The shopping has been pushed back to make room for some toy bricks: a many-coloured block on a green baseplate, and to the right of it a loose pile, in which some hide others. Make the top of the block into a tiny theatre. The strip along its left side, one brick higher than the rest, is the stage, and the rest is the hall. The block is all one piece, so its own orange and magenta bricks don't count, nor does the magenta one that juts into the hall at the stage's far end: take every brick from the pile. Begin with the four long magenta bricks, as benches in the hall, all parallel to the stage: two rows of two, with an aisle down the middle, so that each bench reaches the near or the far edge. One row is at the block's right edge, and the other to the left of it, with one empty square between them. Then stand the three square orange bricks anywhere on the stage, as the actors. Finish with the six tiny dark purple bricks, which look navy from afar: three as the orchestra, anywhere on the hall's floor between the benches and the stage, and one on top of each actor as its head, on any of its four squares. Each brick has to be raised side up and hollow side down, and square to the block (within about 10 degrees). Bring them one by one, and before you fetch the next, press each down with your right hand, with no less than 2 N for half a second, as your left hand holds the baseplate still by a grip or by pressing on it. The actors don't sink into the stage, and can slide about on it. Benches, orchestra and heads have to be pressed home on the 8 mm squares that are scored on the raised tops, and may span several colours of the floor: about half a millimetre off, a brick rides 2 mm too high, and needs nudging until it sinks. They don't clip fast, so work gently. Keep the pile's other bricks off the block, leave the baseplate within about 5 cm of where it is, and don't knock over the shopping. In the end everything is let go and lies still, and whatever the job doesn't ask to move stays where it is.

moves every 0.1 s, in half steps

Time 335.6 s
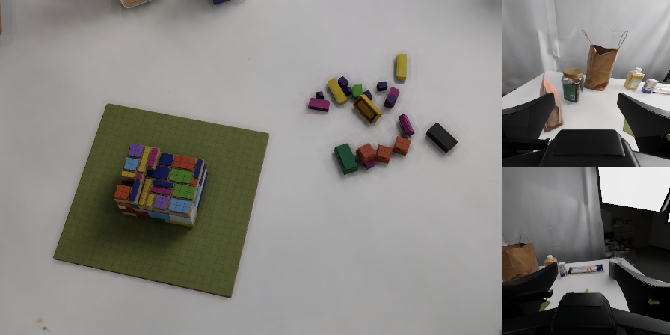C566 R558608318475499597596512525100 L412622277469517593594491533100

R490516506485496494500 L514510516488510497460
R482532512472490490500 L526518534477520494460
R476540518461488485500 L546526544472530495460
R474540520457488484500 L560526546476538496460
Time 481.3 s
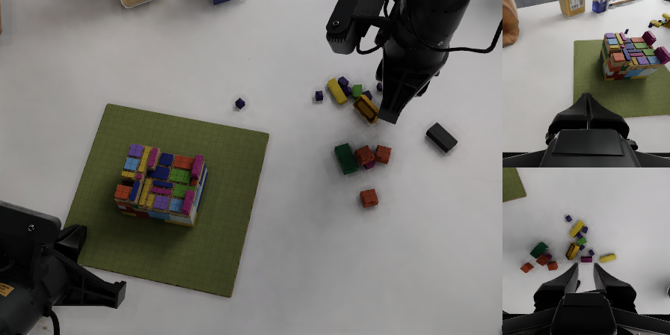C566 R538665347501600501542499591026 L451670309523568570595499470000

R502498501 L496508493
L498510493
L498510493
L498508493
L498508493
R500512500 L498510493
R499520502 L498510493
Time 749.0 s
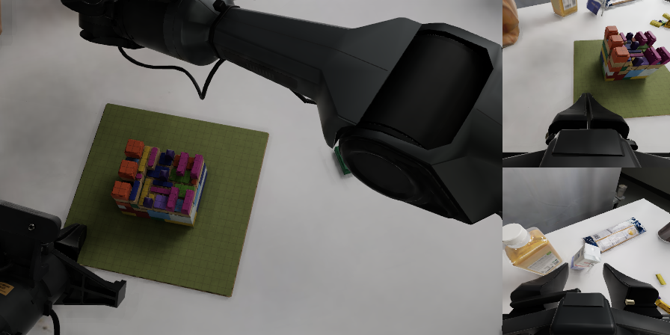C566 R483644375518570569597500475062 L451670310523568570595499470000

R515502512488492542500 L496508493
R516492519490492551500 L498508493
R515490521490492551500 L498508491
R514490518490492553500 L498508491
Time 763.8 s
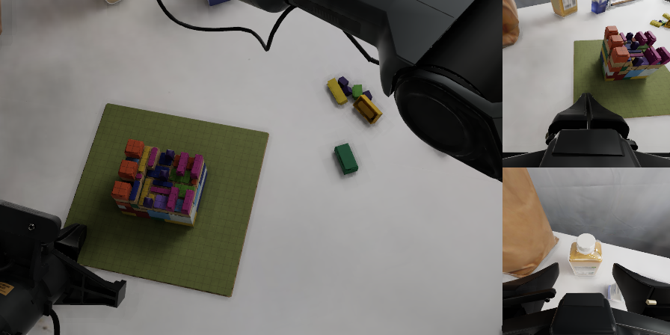C566 R462638384459563566585500553095 L451670310523568570595499470000

L498508493
L498508493
L498508491
L496508491
R494508515499502498500 L496508491
R490516530497502497500 L498508493
R485524539493502494500 L498508493
R487530538491504493500 L498508493
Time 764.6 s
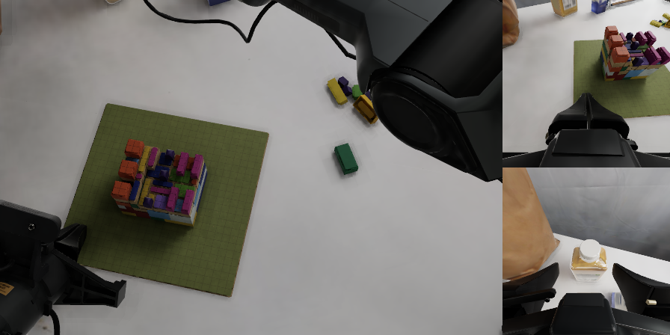C566 R457640387458563565584501554095 L451670310523568570595499470000

R498524531491504493500 L498508491
R503524526495504495500 L498508491
R502522523497502495500 L498508491
R502520523 L498508491
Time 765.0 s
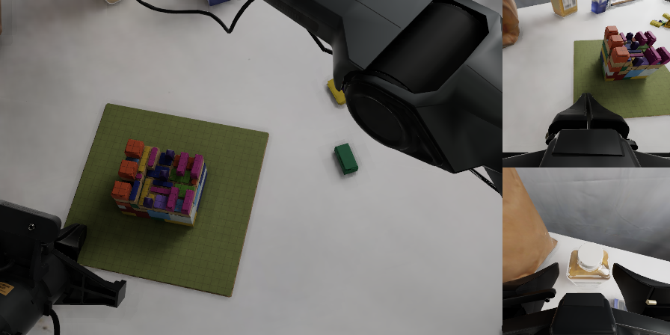C566 R455643391459565564584500553095 L451670310523568570595499470000

R506516516 L498508491
R506514514 L498508491
R506512514 L498508491
R506514516 L498508491
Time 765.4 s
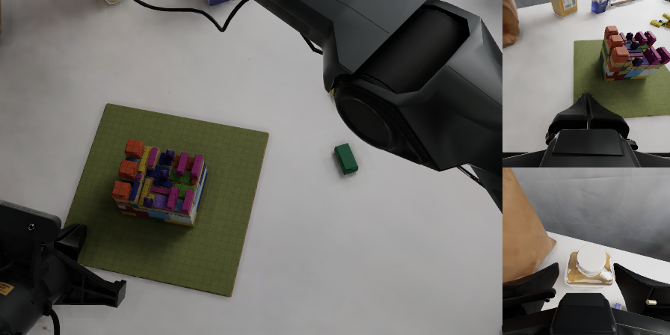C566 R454645393459565564584500554095 L451670310523568570595499470000

R506516516 L498508491
R506516516 L498508491
R509512513 L498508493
R510508509 L498508493
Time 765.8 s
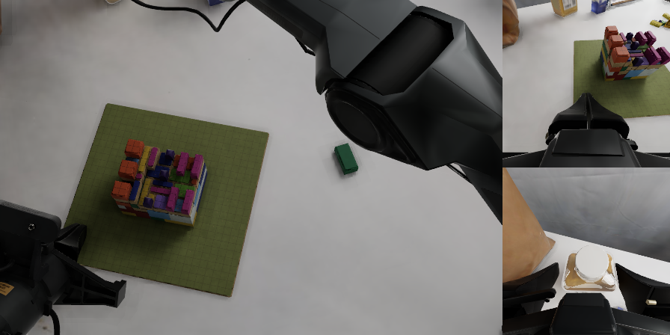C566 R453647394459565564584500554095 L451670310523568570595499470000

R512504508 L498508491
R511502505 L498508491
R513502506499504498468 L498508491
R513504506499504498468 L498508493
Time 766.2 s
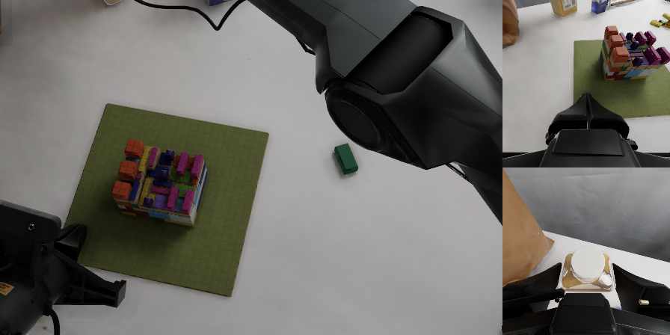C566 R454647395460566564585500553080 L451670310523568570595499470000

R510502503498502499480 L498508493
R506502502499502498487 L496508491
R506502502499502498488 L496508491
R504502501498502499488 L498508491
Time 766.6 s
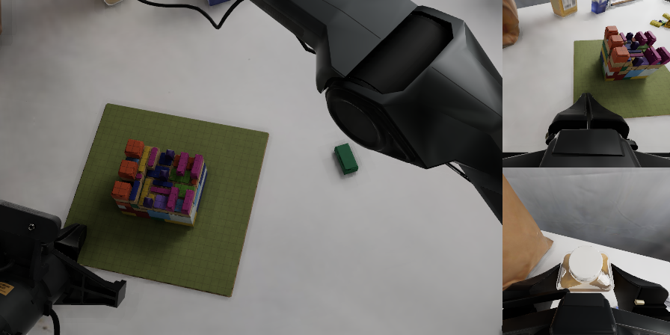C566 R454647395460566564585500553076 L451670310523568570595499470000

L498508491
L498508493
L498508493
L498508491
L498508491
L498508491
L498508491
L498508491
L498508493
L498508493
L498508493
L496508491
L498508491
R502490501 L498508491
R502478501 L498508493
R502468499 L496508493
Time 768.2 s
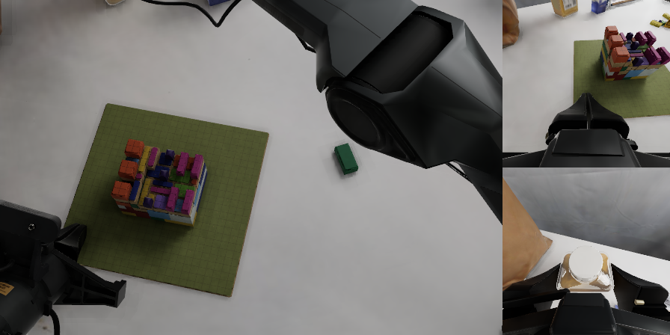C566 R455647395461567563585500552076 L451670310523568570595499470000

R500458500 L496508491
R496460501 L498508491
R492462500505498504490 L500508492
R495462496509502505490 L498508491
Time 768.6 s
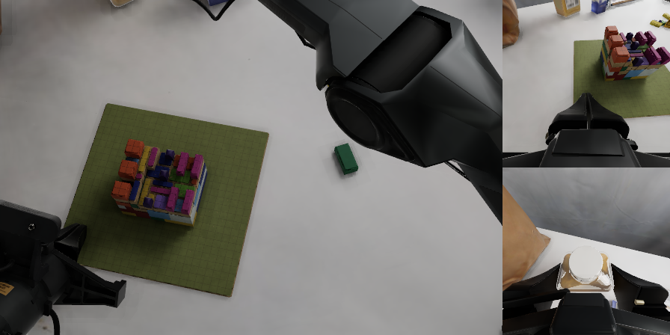C566 R456647395464570562586500551076 L451670310523568570595499470000

R500462492509508505490 L498508491
R509464490509512505490 L498508491
R511466489509514505490 L498508493
R511466489509514505490 L496508493
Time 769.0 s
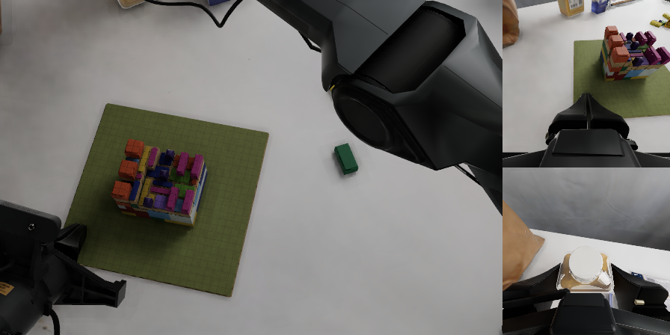C566 R460647394469570564590500543076 L451670310523568570595499470000

R511466491509514505490 L498508491
R502466492509508505490 L498508491
R493466494510502503490 L498508491
R487470494508496502490 L498508491
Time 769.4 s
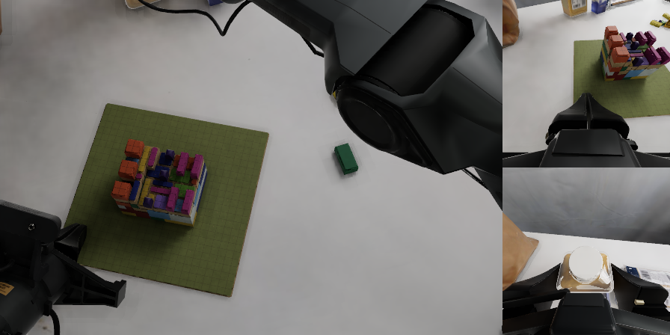C566 R463647393474569567593500536076 L451670310523568570595499470000

R485476496507494504490 L498508491
R485480496508494502490 L498508491
R485484496508494502490 L498508493
R485490496508494502490 L498508493
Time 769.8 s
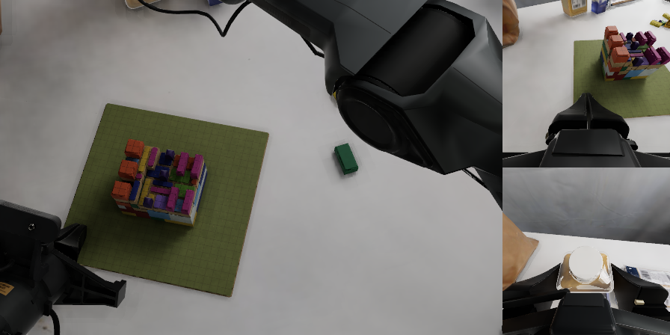C566 R463647393474569568593500536076 L451670310523568570595499470000

R485494496508494502490 L496508491
R483498495508494502490 L498508491
R483502493506494502490 L498508491
R485502494504494501490 L498508493
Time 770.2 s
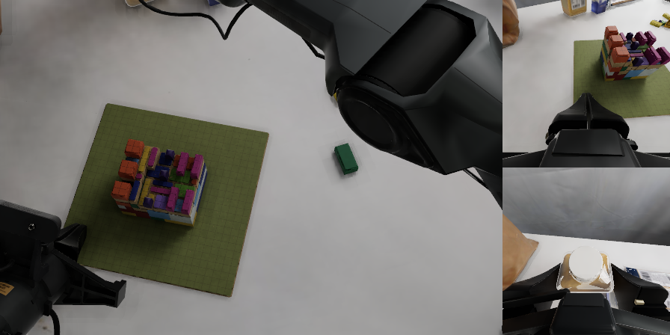C566 R463647394474568569593500536076 L451670310523568570595499470000

R484500491504494501490 L496508493
R484500491504494501490 L498508491
R486500492504494501490 L498508491
R486500492502494501490 L498508491
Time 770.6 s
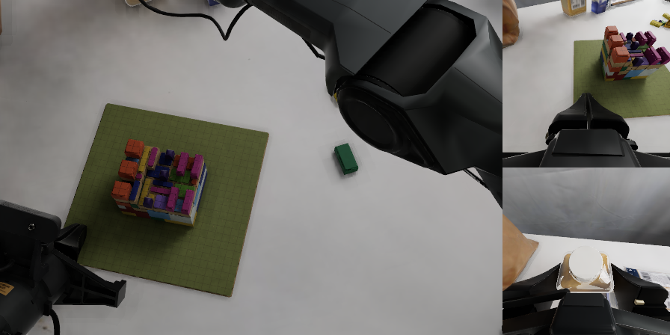C566 R463647394474567569593500536076 L451670310523568570595499470000

R484500491502494501490 L498508491
R486500492502494501490 L498508491
R489500493 L498508491
R493500496 L498508491
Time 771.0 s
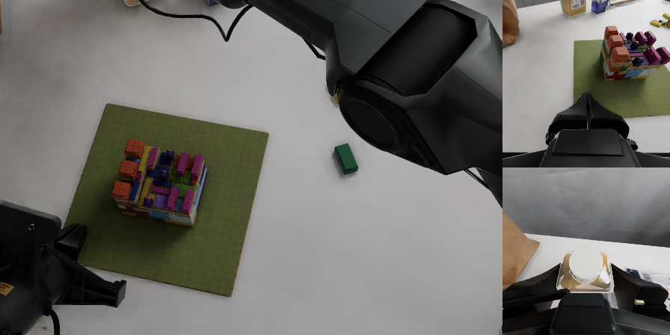C566 R462647394473567569593500537076 L451670310523568570595499470000

R493500496 L498508491
R495500496 L498508493
R497500497 L498508493
R497500497 L496508491
R497500497 L496508491
R497500497 L498510491
R497500497 L498508493
L498508493
R497500497 L498508491
L498508491
L498508491
R499502498 L498508491
L498508491
R498502499500500500517 L498508493
